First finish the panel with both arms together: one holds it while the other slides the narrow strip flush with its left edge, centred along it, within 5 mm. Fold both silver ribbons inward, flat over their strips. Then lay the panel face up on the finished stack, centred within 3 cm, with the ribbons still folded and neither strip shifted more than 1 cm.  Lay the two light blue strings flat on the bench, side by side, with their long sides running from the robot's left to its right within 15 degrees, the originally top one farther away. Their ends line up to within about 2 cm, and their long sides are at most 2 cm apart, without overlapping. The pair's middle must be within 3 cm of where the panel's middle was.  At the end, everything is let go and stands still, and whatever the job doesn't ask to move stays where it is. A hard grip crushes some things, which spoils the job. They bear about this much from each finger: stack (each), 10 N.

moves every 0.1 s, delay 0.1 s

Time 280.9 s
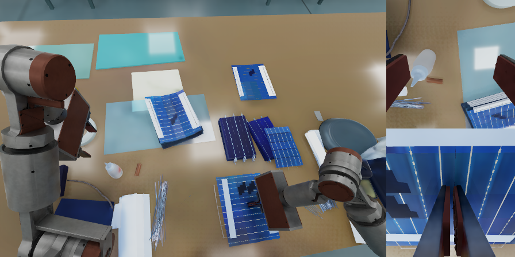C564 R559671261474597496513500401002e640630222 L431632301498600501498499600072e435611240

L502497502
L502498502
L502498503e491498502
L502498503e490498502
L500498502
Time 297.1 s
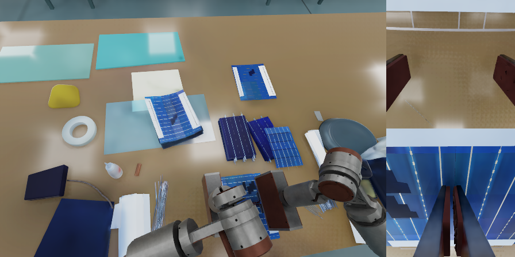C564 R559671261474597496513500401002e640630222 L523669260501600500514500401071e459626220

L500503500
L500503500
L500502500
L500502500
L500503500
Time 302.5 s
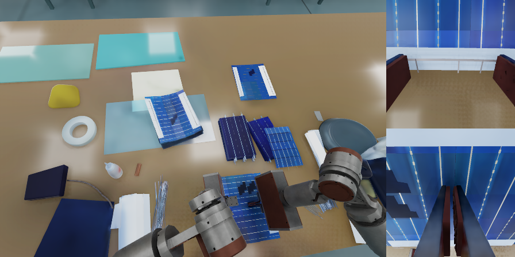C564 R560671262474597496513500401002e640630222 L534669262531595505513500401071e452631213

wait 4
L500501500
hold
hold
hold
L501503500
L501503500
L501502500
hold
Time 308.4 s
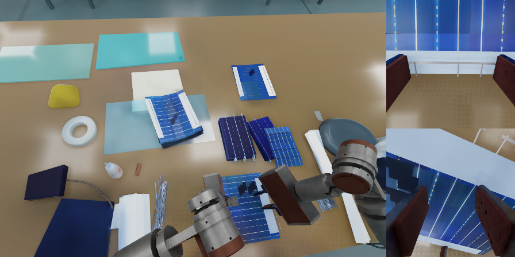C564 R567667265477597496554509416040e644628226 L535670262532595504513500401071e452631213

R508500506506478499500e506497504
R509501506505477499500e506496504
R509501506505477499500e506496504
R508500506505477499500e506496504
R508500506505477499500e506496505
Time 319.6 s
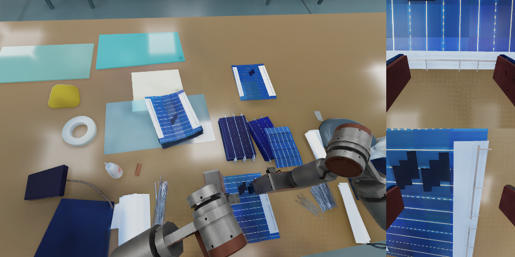C564 R568664274484599498598517513084e643622235 L534664263532595504513500401071e453629216

R499498502 L499496502
R499498502 L500496501
R500498502 L500496502
R500499502 L500497502
R500499502 L500498501
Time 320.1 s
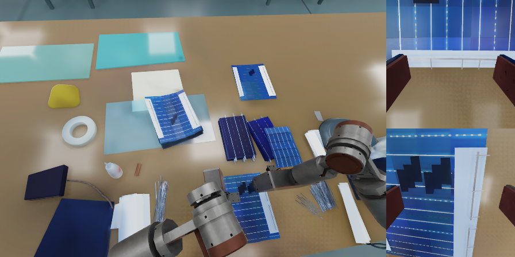C564 R568664275484599498598517513084e643621236 L534663264532595504513500401071e452628218

L500498501
R499499501 L500498501
R499499501 L500497501e496497506
R500499502 L500497501e496497507
R500499502 L499498502
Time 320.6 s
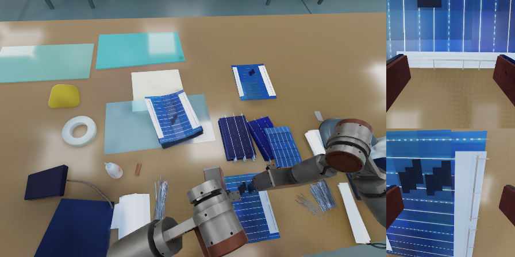C564 R568663275484599498598517513084e643621236 L534661264532595504513500401071e452628219

R500498501 L499498501
R500498501 L500498501
L500498501
R499499501 L500497501
R499499502 L500498501
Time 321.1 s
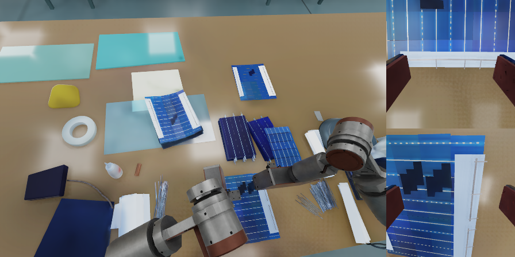C564 R568662276484599498598517513084e643621237 L534660265532595504513500401071e452627220

hold
hold
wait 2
L491498503500500501500e494498505
L468494509499502504500e477493518
L438487517499503508500e456484533
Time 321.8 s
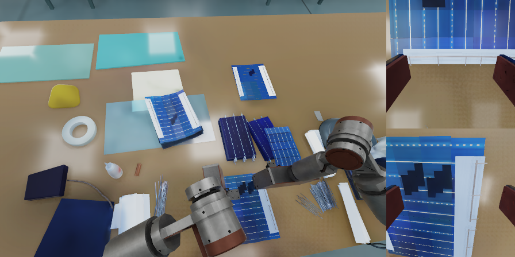C564 R568662276484599498598517513084e642620237 L531659265531595503512499401071e448625223

L415476524500504512500e439473543
L401465526500504514500e430461546
L398456523500504514500e428454541
L405453517501503513500e435452532
L424458510501502511500e448457522
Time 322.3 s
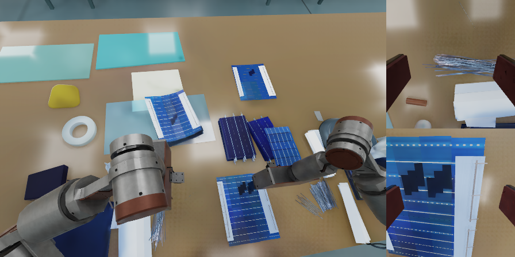C564 R568662276484599498598517513084e642620237 L485643274509600500505499400071e418610241

L453472505501501507500e468471512
L481489503e488488505
L496498501
hold
hold
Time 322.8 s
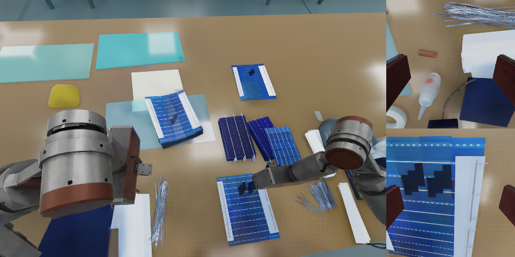C564 R568662276484599498598517513084e641620237 L468633276501600501504501400071e405599246

hold
R496502505501500499500e494500500
R486506517504501497500e478500502
R474509529507502495500e460500504
R467510534508501493500e447498503
R466510530508500491500e444495501
R471507522507500491500e451494499
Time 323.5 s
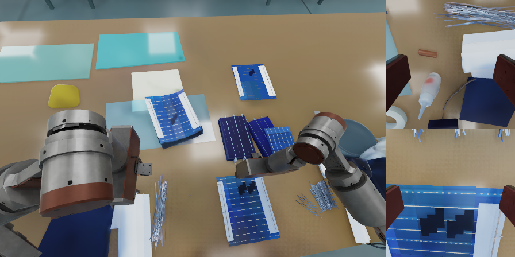C564 R557667288493599508599506512084e626620238 L468633276501600501504501400071e405599246

R481503512504499494500e468495499
R492501504e488498499
R498500501
hold
hold
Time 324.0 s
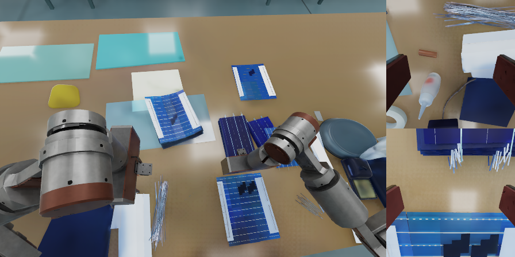C564 R550668292499599513599499514084e613618237 L468633276501600501504501400071e405599246

hold
R500501500500500500494
R500502500500500500494
R500503500
R500503500
R500502500
R500502499
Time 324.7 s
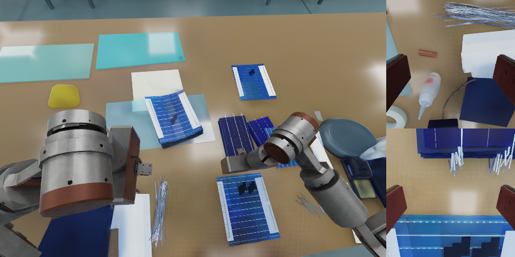C564 R550668293499599513599499514079e613618237 L468633276501600501504501400071e405599246

R500502500
R500503500
R500503500
R500502500e505499503
R500502500e505499503
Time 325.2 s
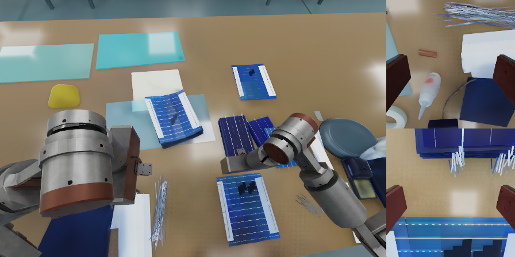C564 R550670293499599513599499514079e613619237 L468633276501600501504501400071e405599246

R501502500
R500502500
R500502500
hold
R500502500
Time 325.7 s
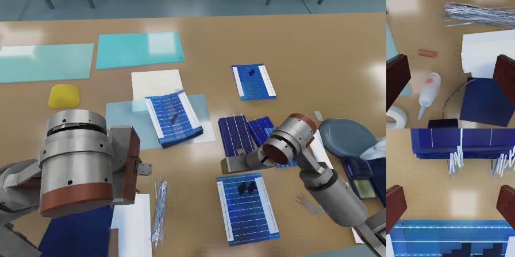C564 R550670293499599514599499514079e614618238 L468633276501600501504501400071e405599246

R500502500
R500502500
R500502500
R500502499
R500502500
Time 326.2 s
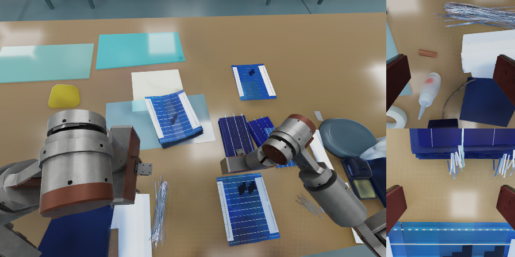C564 R550671293499599513599499514079e614619238 L468633276501600501504501400071e405599246

R500502500e505498503
R500502500e505498503
R500500500
R500500500
R501500500
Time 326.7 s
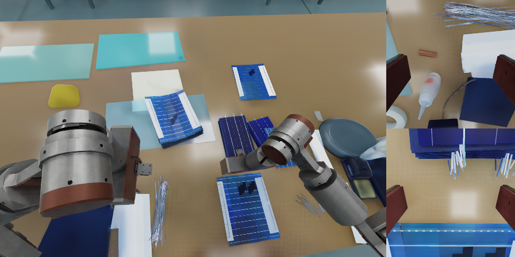C564 R550671293499599513599500514078e615618238 L468633276501600501504501400071e405599246

hold
R501499500
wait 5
R500499499
R500499498
R500500498
R500500497
R500500497
R500500497
R500500497
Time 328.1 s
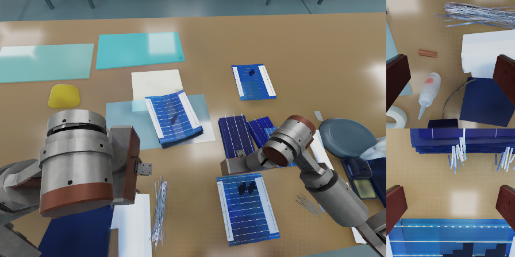C564 R550671292498599513599500514078e616619238 L468633276501600501504501400071e405599246

R500500497
R500500497
R501500497
R501500497
R500500498
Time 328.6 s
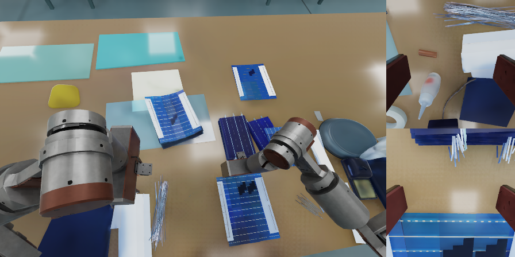C564 R550671291498599513599500514078e616619237 L468633276501600501504501400071e405599246

R500500497
R500500497
R500500497e504499503
R500500497e504499503
R501500498
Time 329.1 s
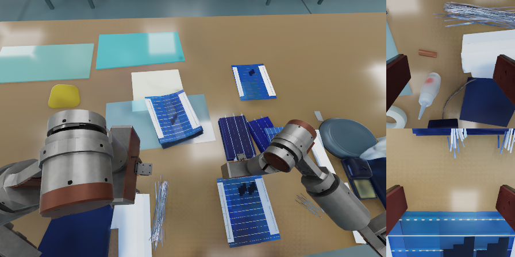C564 R551671289499599513599499513078e617620237 L468633276501600501504501400071e405599246

R500500498
R500500497
R500500497
R500500497
R500500497
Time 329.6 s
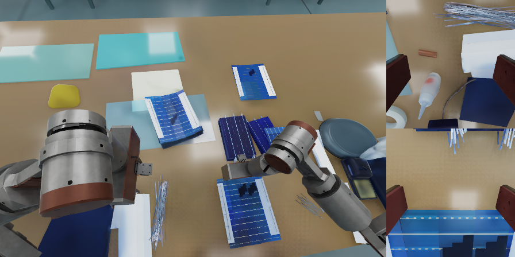C564 R551671288499599514599499513078e618620237 L468633276501600501504501400071e405599246

R500500497
R500500497
R500500497
R500500497
R500500497
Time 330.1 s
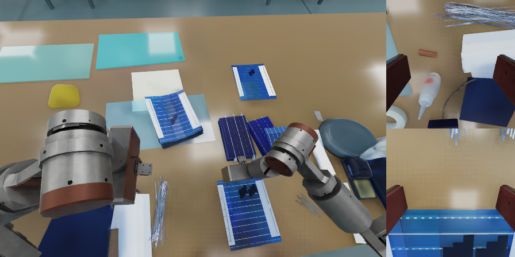C564 R551671287499599514599500514078e618620236 L468633276501600501504501400071e405599246

R500500497500499500500
R500500497
R500500497
R500500497
R501500497
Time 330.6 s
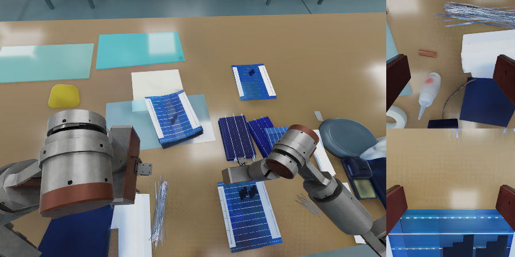C564 R551671286498599514599500514078e618621236 L468633276501600501504501400071e405599246

R501500497
R500500498
R500500497
R500500497
R500500497
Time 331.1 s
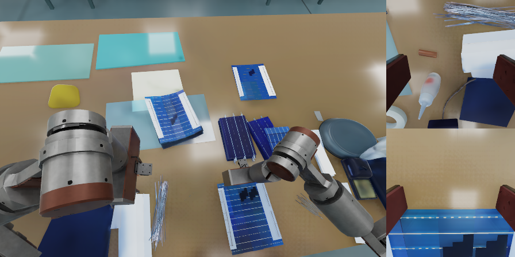C564 R551671284498599514599500514078e619621235 L468633276501600501504501400071e405599246

R500500497
R500500497
R500500497
R500500497
R500500498
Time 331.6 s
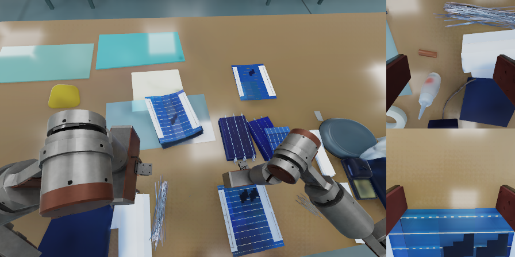C564 R551671283498599514599500514078e619622235 L468633276501600501504501400071e405599246

R500500497
R500500497
R500500497e504499502
R501500497e504499502
R501500497
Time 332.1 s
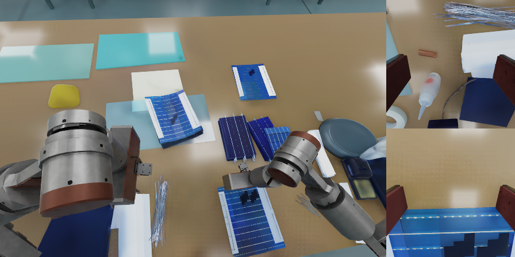C564 R551671282498599514599500514078e620622234 L468633276501600501504501400071e405599246

R500500498500499500500
hold
R500500498
R500500497
R500500498
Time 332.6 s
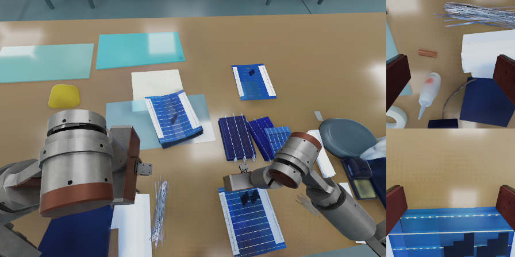C564 R551671281498599514599499515078e620622234 L468633276501600501504501400071e405599246

R500500498
R500500498
hold
R500500498
R500500497
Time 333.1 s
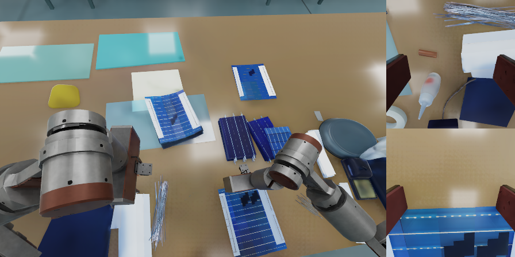C564 R551671280498599514599500515078e621623234 L468633276501600501504501400071e405599246

hold
R500500498
R501500498
hold
hold
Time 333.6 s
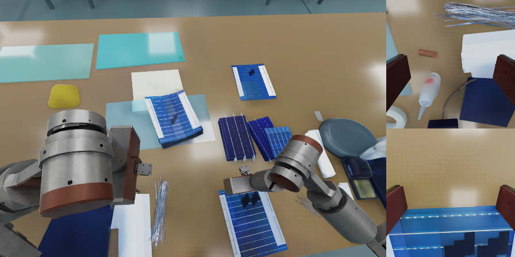C564 R552671279498599514599500515078e621623234 L468633276501600501504501400071e405599246

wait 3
R500500498
R500500497
R500500498
R500500498
R500500497
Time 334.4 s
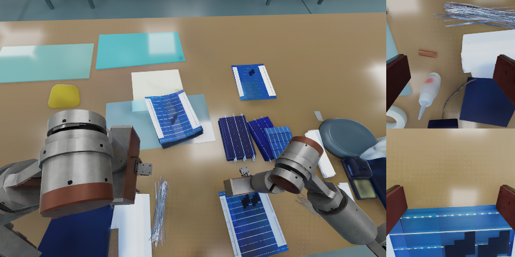C564 R552671278498599514599500515078e621623233 L468633276501600501504501400071e405599246

R500500497
R500500498
R501500498
R501500498
R500500498
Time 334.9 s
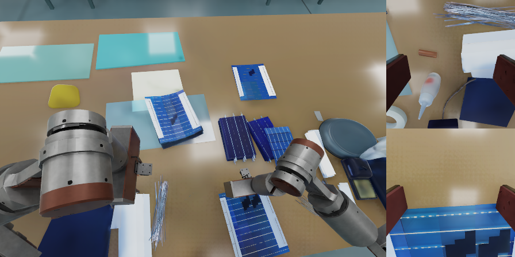C564 R552671277498599513599500515078e621624233 L468633276501600501504501400071e405599246

R500500498
R500500497
R500500497500499500500
R501500498
R501500498
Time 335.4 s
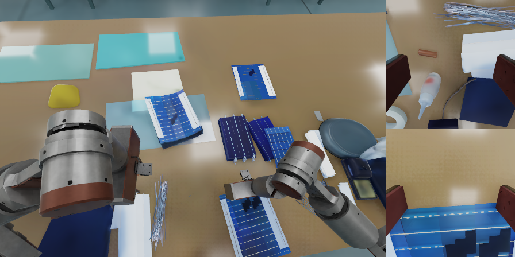C564 R552671275498599514599500516078e622624232 L468633276501600501504501400071e405599246

R500500498
R500500497
R500500497
R500500498
R500500498
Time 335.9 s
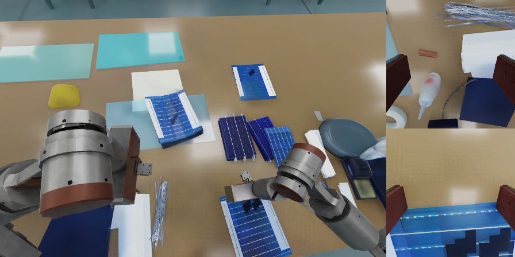C564 R552671274498599513599500516078e622625231 L468633276501600501504501400071e405599246

R500500497
R500500497
R501500498
R501500498
R500500498
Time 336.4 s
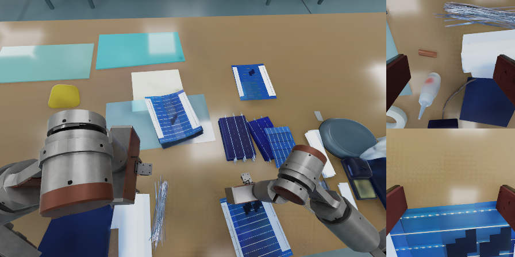C564 R552671273498599513599500516078e622625231 L468633276501600501504501400071e405599246

R500500497
R500500497
R500500498
R500500498
R500500498
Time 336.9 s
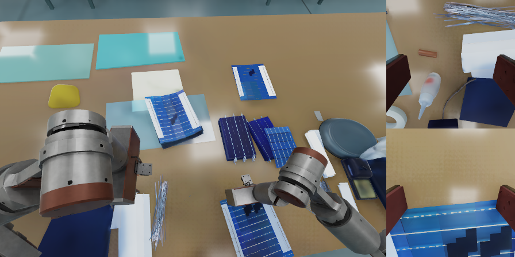C564 R552671271498599513599500516078e622626230 L468633276501600501504501400071e405599246

R501500497
R501500497
R500500498
R500500498500499500500
R500500498
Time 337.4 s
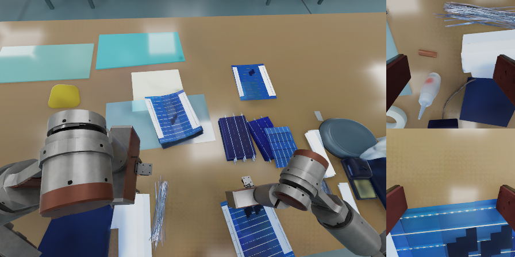C564 R552671270498599514599500516078e623626229 L468633276501600501504501400071e405599246

R500500498
R500500497
R501500497
R501500498
R500500498
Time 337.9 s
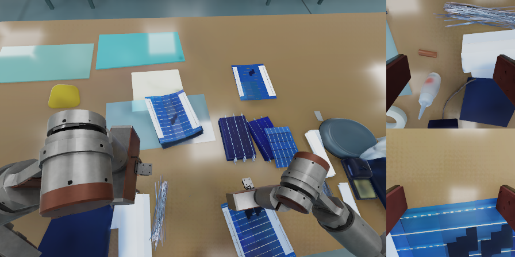C564 R553671269498599514599500517078e623626229 L468633276501600501504501400071e405599246

R500500497
R500500497
R500500498
R500500498
R500500497
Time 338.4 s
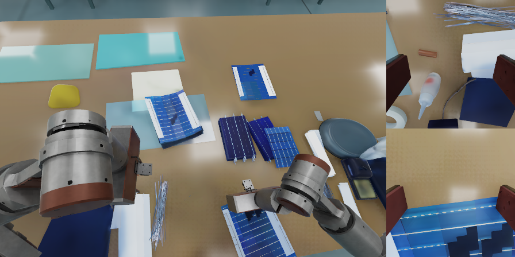C564 R553671268498599513599500517078e623627228 L468633276501600501504501400071e405599246

R500500498
R501500498
R500500498
R500499499
hold
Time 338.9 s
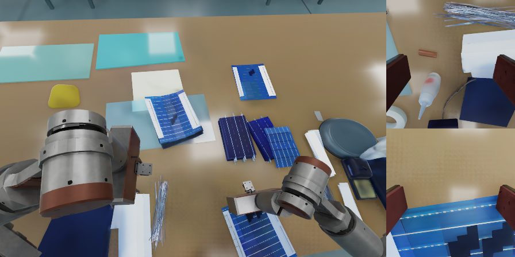C564 R553671266498599513599500517078e623627228 L468633276501600501504501400071e405599246

R500493502
R499487503
R499473503
R499461501
R500475501
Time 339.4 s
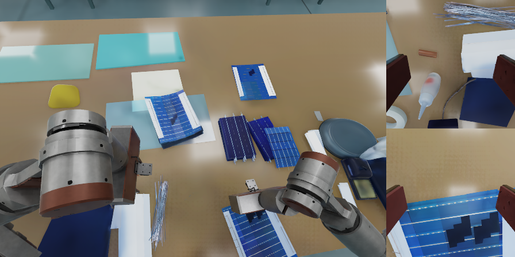C564 R554661267499599513599498517078e622625231 L468633276501600501504501400071e405599246

R499493501
hold
hold
R500504502500497500486
R500507504500496500486
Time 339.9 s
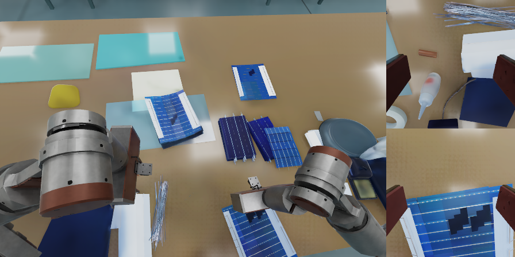C564 R553659267498599513598499519070e621624233 L468633276501600501504501400071e405599246

R500507504500497500494
R499506503500497500500
R499506503500497500500
R499506503500497500500
R500504502
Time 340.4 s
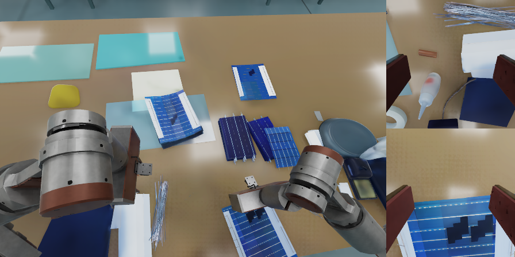C564 R552663269498599513597499524065e622624233 L468633276501600501504501400071e405599246

R500503502500498500485
R500504502500498500485
R500504502500498500494
R499503502
R499503501500498500500
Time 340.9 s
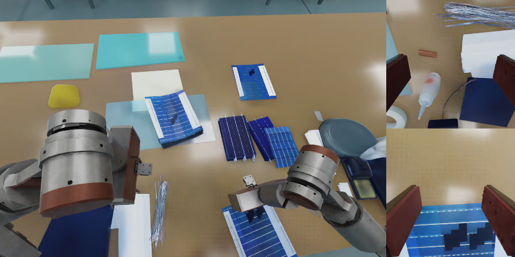C564 R552665270497599513596499527051e623624233 L468633276501600501504501400071e405599246

R500502501
R500502501
R500502502500499500500
R500502501
R500502501
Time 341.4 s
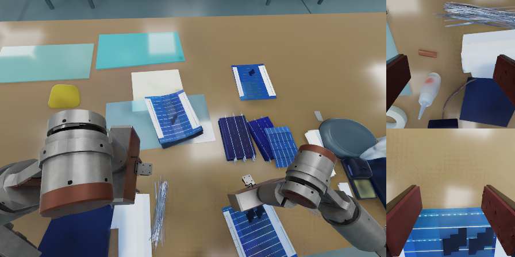C564 R552666270497599513596499529051e623624233 L468633276501600501504501400071e405599246

R499502501500499500500
R500502501
R500502502500498500500
R500503502
R500502501
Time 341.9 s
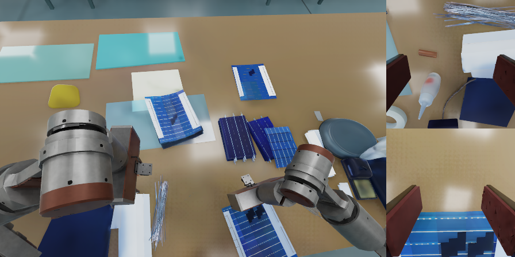C564 R552667271497599513595499532051e624624233 L468633276501600501504501400071e405599246

R499502501500499500500
R499502501
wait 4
R500501500
R500502500
R500502500
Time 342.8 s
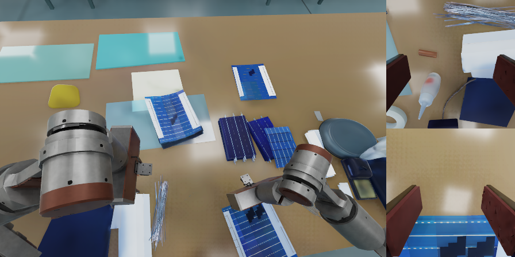C564 R552668271497599513595499533051e624624233 L468633276501600501504501400071e405599246

R500502500
R501502500
R501502500
R500503500
R500503500
